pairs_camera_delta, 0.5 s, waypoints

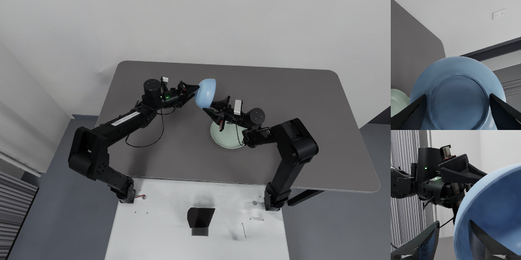R 45 -94 817, -94 -33 -10, 23 -81 55, 30. L -3 -159 840, 86 -36 37, 28 -27 -92, 63. Camera 911, 1 -52 -86

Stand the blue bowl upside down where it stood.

R: position x=+63 y=+49 z=+21 rotation rx=+0.5 ry=+27.0 rz=-12.2 grip=+6 | L: position x=+17 y=-11 z=+38 rotation rx=+5.8 ry=-15.0 rz=+15.0 grip=-41
